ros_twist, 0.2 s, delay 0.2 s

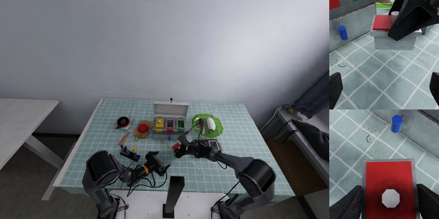R 301 -64 87, 43 36 -83, 64 -77 1, 60. L 232 39 80, 62 -67 -40, -74 -67 -1, 99. Camera -110 38 865, 70 0 -71, 2 -100 2

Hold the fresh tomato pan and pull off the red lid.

right_twist: {linear: {x: 0.001, y: -0.003, z: -0.031}, angular: {x: 0.00, y: 0.00, z: 0.00}}
right_gripper: {position: 0.054}
left_twist: {linear: {x: 0.015, y: -0.017, z: -0.006}, angular: {x: -0.01, y: 0.01, z: 0.01}}
left_gripper: {position: 0.100}
